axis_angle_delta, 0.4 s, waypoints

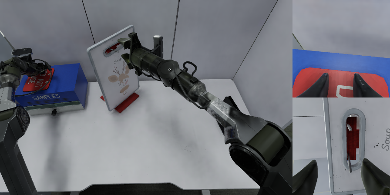R 474 79 373, 72 68 -12, -9 -8 -99, 50. L 604 532 166, 71 16 -69, 23 -97 0, 30. Camera -11 -10 699, 63 2 -78, 1 -100 -2

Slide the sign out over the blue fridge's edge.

right position: 0.0 0.0 0.0; rotation: -0.93 0.36 0.06 0.1; gripper: 5.1
left position: 0.1 0.0 -1.0; rotation: -0.18 0.98 -0.01 3.2; gripper: 3.0
